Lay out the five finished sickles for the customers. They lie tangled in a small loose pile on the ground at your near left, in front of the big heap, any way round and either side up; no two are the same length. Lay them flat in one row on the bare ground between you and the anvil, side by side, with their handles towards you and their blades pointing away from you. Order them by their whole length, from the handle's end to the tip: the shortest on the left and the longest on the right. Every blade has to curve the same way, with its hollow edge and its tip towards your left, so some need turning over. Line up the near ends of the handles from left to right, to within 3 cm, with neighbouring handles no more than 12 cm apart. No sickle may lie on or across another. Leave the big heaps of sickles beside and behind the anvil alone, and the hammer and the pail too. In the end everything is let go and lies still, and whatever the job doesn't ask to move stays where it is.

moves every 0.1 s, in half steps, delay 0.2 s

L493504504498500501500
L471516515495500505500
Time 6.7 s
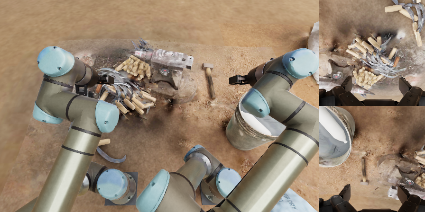C559 R588647367501587550400501500087 L435646366501587549400500502088

L438534528487498509500
L402552539480498511500
L367570543474496511500
L338586537473498509500
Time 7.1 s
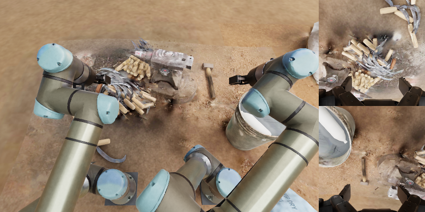C559 R588647367501587550400501500087 L427650370497590544400496501088

L313600522470498504500
L299610499471498498500
L296616478473496492500
L310614459480498490500
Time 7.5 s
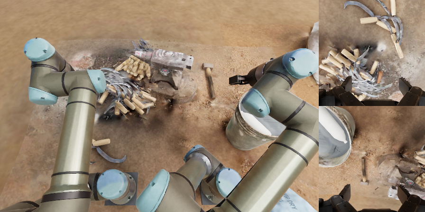C559 R588647367501587550400501500087 L397666375492596527400492501088

L336602447484498489500
L374580448488498490500
L421550463493498494500
L465522484
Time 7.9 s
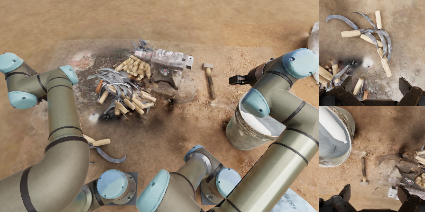C559 R588647367501587550400501500087 L361688366499599513400499500088

L492506498
hold
hold
hold
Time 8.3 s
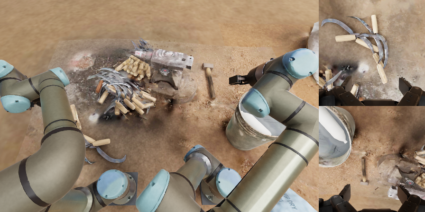C559 R588647367501587550400501500087 L356691364499599512400500499088

L502504501
L503512503499494498500
L505524504497488495500
L507538506495480495500
L511550505495474495500
L515562506494468492500
L517570505492464492500
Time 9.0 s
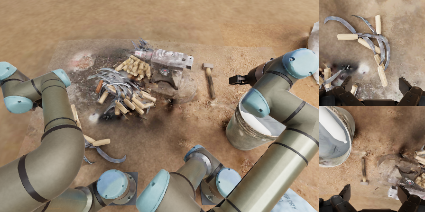C559 R588647367501587550400501500087 L358697365501599510401503488088

L519578505490460491500
L524584503488456490500
L525590499488452490500
L530594496486448492500
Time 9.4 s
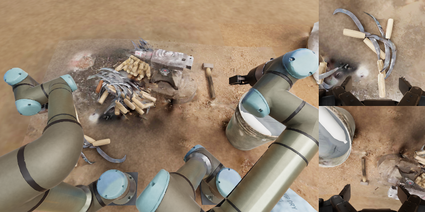C559 R588647367501587550400501500087 L360709366505600506406506467088

L531598492485446494500
L535598487483446493500
L536596483485446494500
L539594480483444495500
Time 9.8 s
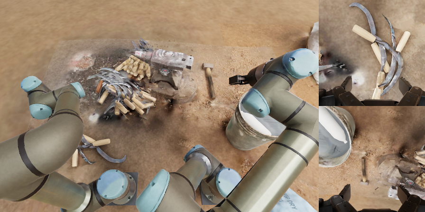C559 R588647367501587550400501500087 L366726365509600499422506437088

L540592476482446497500
L541588472482446499500
L540584470482448499500
L538578469482450499500
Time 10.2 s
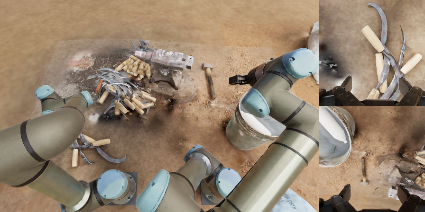C559 R588647367501587550400501500087 L373744361513599492449500414088

L536570469482454499500
L534562468483458501500
L532556468484460504500
L529550471487466503500
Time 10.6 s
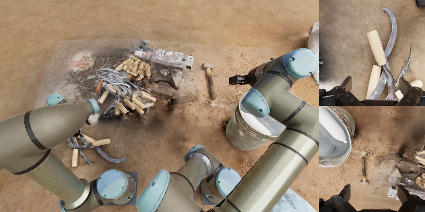C559 R588647367501587550400501500087 L380758355517597486478489403088

L524540474489470503500
L521532479491478502500
L515522483493482502500
L509514490496490501500
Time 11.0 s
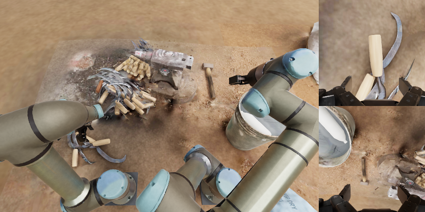C559 R588647367501587550400501500087 L385766350519596481500481402088

L503506497
hold
hold
hold
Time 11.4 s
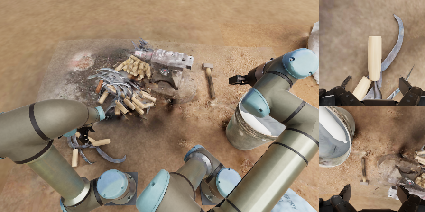C559 R588647367501587550400501500087 L386769348520596480506479403088

hold
L502510499500500500470
L505522497500500500470
L506532493500502500472
L504522493500502500488
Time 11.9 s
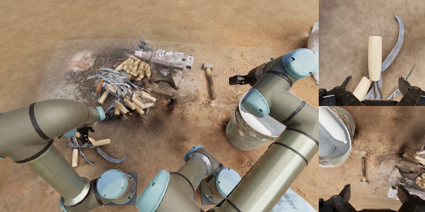C559 R588647367501587550400501500087 L386770348520596480506479403078

L504522493
L504524493
L507532491
L504520493
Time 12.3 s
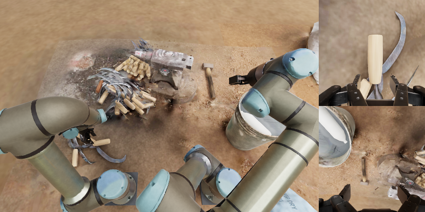C559 R588647367501587550400501500087 L387774347519596480506479402058

L504520495
L504522495
L507530491
L507528491
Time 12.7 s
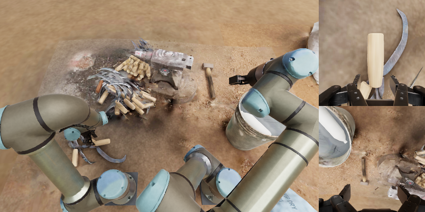C559 R588647367501587550400501500087 L388779346519596480506479402058

L507528491
L506528493
L505518495
L502508499
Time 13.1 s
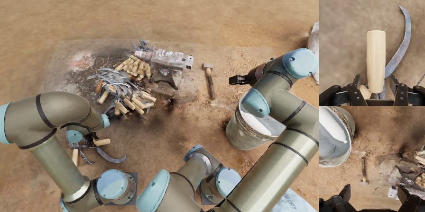C559 R588647367501587550400501500087 L389784345519596480506479402058

L501500498499500502460
L501500498499500502460
L501500498499500502460
L500500500500500500460
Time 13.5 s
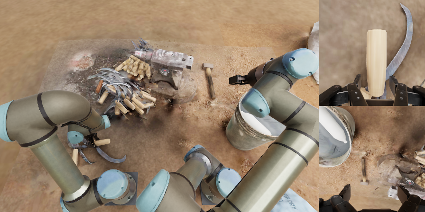C559 R588647367501587550400501500087 L390786344519596480506479402049

L500500500500500500465
L500500500500500500465
L500500500500500500465
hold
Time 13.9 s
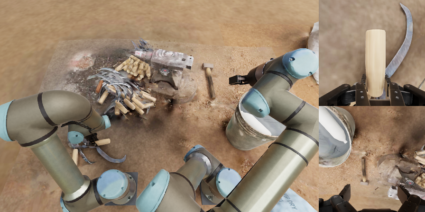C559 R588647367501587550400501500087 L390786344519596480506479403035

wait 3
L512496503
L523494507
L523494507
L521494506
L525492507
L523494507
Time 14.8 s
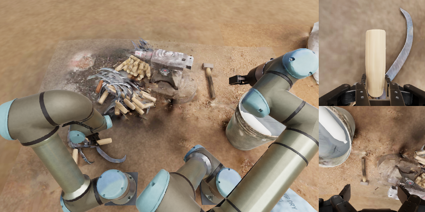C559 R588647367501587550400501500087 L393785345519596480506478403035

L523494508
L525494507
L525494507
L523494507
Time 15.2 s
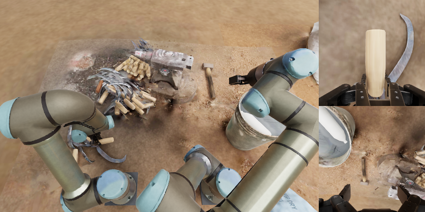C559 R588647367501587550400501500087 L397784346519596480506478403035

L525492507
L523492507
L513472504
L503448503
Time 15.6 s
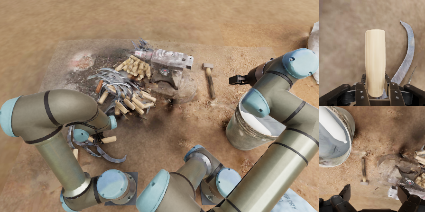C559 R588647367501587550400501500087 L401783347519596480506478403035

L502428501
L500426500500498500490
L501416502500488500490
L501408504500480500490
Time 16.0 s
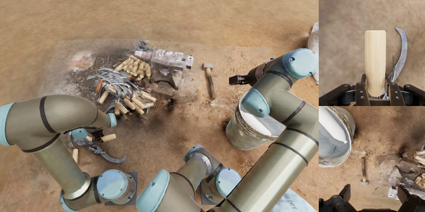C559 R588647367501587550400501500087 L402773347519596480506478403035

L499396502500468500490
L499390502502462501490
L499384502502458501490
L501384504502458501490
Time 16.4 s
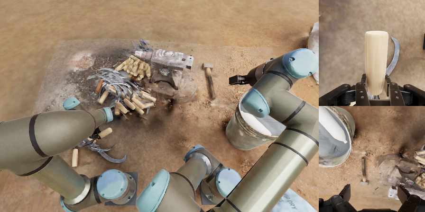C559 R588647367501587550400501500087 L402756348521596482519478404035

L499386502500458500490
L499386502500456500490
L499402502500462500490
L499416502500468500490
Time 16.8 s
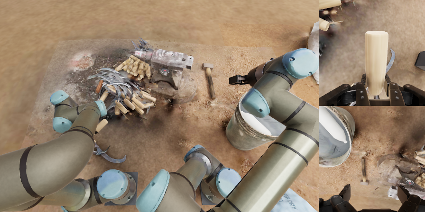C559 R588647367501587550400501500087 L402735348525596489545478413035

L499456502500484500490
L499480502500494500490
L500500500
hold
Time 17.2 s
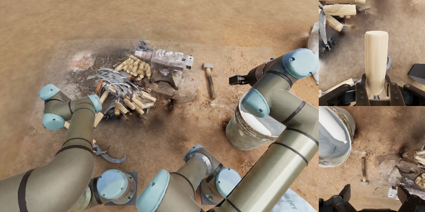C559 R588647367501587550400501500087 L402722348527596493559478422035

L500478500
L500454500
L499420502
L500406500
L499410502
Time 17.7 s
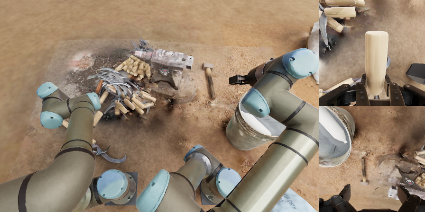C559 R588647367501587550400501500087 L402715348527596493559478422035

L500426500
L500460500
L500484500
hold
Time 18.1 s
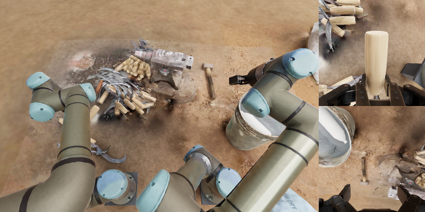C559 R588647367501587550400501500087 L402700348527596493559478422035

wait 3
L504502499499498498490
L516508496490494493490
L534518491477488485490
L553524488464482479490
L569524484453476476490
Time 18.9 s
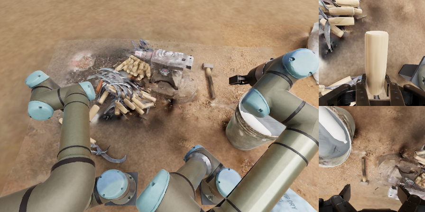C559 R588647367501587550400501500087 L404702348529595490560474424035

L582520482441472473490
L591514478430468474490
L599506480420464475490
L600496485410460481490
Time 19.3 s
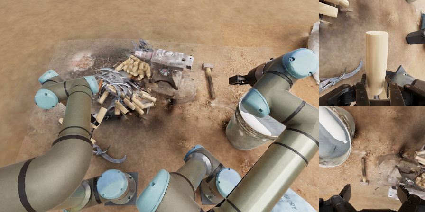C559 R588647367501587550400501500087 L419706344550579464563439452035

L599486495400460486490
L596478504393462495490
L595474518390464500490
L591474532386468505490
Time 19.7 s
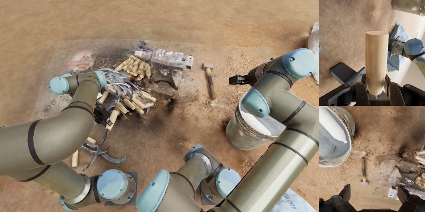C559 R588647367501587550400501500087 L435705342566548442561421505035

L584476547387472512490
L577484557387478516490
L571492564393482519490
L565504564401488520490
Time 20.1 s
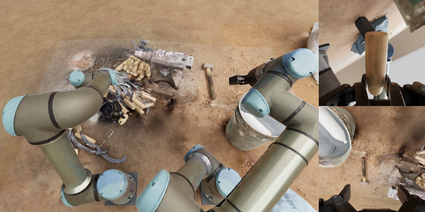C559 R588647367501587550400501500087 L453700349579501439556459572035

L557512564409492520490
L548518557422496519490
L540518549435496517490
L531516536453498512490
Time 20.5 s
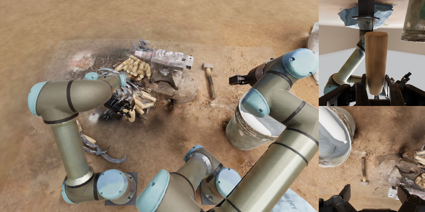C559 R588647367501587550400501500087 L463701359584480449553508584035

L519512522471498506490
L507506510487500503490
L503502503
hold
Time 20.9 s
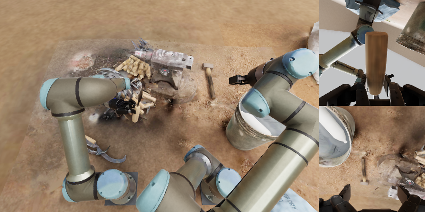C559 R588647367501587550400501500087 L468703365586472457551534579035

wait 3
R499502504
R496504515502498501500
R491510531506494502500
R484516548510492503500
R474522561513490506500
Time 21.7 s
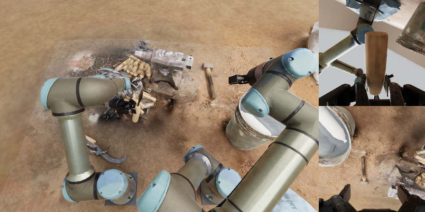C559 R588647368501586551400501499087 L469704366586472457551536579035

R465526573515488506500
R452532580516484509500
R437536584518482509500
R420542585520478512500
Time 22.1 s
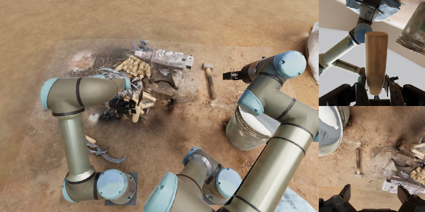C559 R583651380494581558400498492087 L469704366586472457551536579035

R404544581519476514500
R388548572520474516500
R373550560520474516500
R358552545520472518500
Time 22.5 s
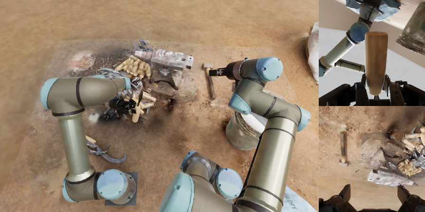C559 R566659397478571566403492476087 L469704366586472457551536579035

R349550528517470519500
R342550509515468519500
R339548488515468519500
R338546469513468520500
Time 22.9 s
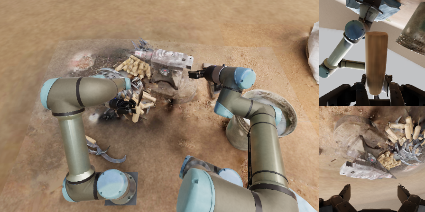C559 R542667403460561569410486459087 L469704366586472457551536579035

R343544451510468522500
R350540437509468519500
R363536426510470517500
R376532417508472517500
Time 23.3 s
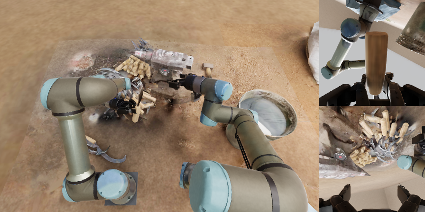C559 R513675397439549563422480440087 L469704366586472457551536579035

R391528415506474516500
R405522417503476513500
R424518424503478511500
R441514436502482509500
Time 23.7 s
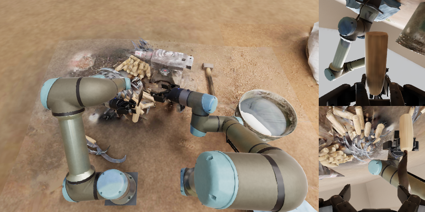C559 R491681382424538553436476427087 L469704366586472457551536579035

R458510449502486507500
R474506468501492504500
R487504486
R497502497
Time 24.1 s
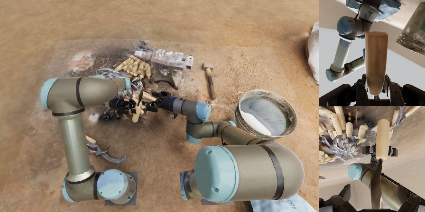C559 R480683371417533545446474420087 L469704366586472457551536579035

hold
hold
hold
R492504506501506502468
R484510514503510505468
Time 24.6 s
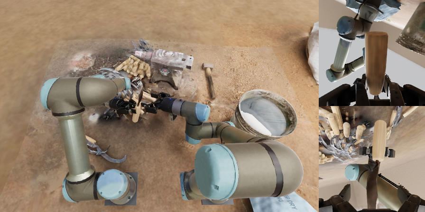C559 R480683370416533544447473420087 L469704366586472457551536579035

R479512515502510507469
R479512515501506504484
R477510514
R477510516
